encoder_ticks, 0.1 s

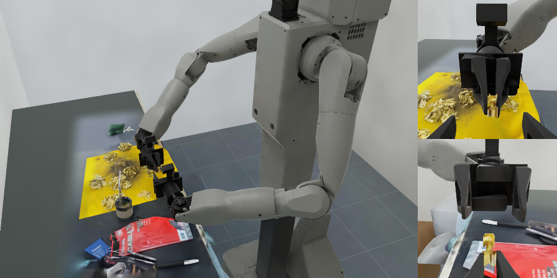R joints -43 -48 79 75 -64 31 59, 543 -102 170, 1 100 0, 100 -1 0, 10. L joints 23 26 -42 -77 35 -10 60, 547 -46 191, -1 -100 0, -100 1 0, 53. Torso joints -43. Base. Camera 862 1073 1138, -34 -75 -57, -91 42 0
1556,1503,2942,2897,1318,2397,2715,10,2305,2347,1564,1170,2441,1931,2735,53,-43,0,0,2048

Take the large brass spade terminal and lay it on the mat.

1556,1503,2942,2897,1318,2397,2715,0,2305,2347,1564,1170,2441,1931,2735,51,-43,0,0,2048
